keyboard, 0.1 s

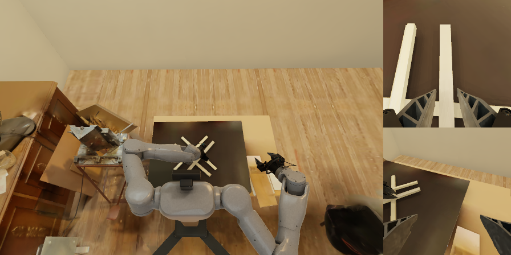R 380 1077 404, -30 58 76, 93 1 37, 78. L 64 1300 511, 33 86 39, 76 0 -65, 27. Camera 1392, -1 88 48, 100 1 0

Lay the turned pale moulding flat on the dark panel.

L> f3 z6
